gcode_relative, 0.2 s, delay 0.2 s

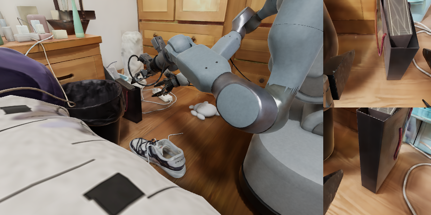R 571 50 198, 78 43 -45, 54 -83 14, 100. L 579 152 288, 79 -2 -61, -1 -100 1, 75. Camera 8 694 580, 54 -69 -49, -79 -62 0

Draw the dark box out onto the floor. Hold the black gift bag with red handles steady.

T1 G91 G1 X-0.5 Y10.6 Z2.6 A3.0 B-1.8 C-2.9 S99.6
T2 G91 G1 X22.1 Y-7.4 Z7.1 A-0.1 B0.9 C0.8 S74.7
